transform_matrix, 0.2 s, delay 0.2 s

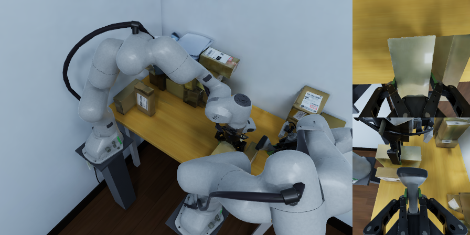R 348 -427 169, -2 62 -78, 99 9 5, 32. L 279 -251 101, 1 0 -100, 0 -100 0, 87. Camera -408 -445 1113, 52 39 -76, 60 -80 0
right matrix: -0.099 0.995 -0.016 0.348 0.777 0.087 0.624 -0.427 0.622 0.049 -0.781 0.169; gripper: 0.032
left matrix: 1.000 -0.003 0.005 0.279 -0.003 -1.000 0.002 -0.251 0.005 -0.002 -1.000 0.101; gripper: 0.087

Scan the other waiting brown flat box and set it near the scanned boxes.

right matrix: -0.101 0.995 -0.016 0.348 0.776 0.089 0.624 -0.427 0.622 0.050 -0.781 0.169; gripper: 0.000
left matrix: 0.977 0.215 0.005 0.275 0.215 -0.977 0.005 -0.195 0.007 -0.004 -1.000 0.179; gripper: 0.088
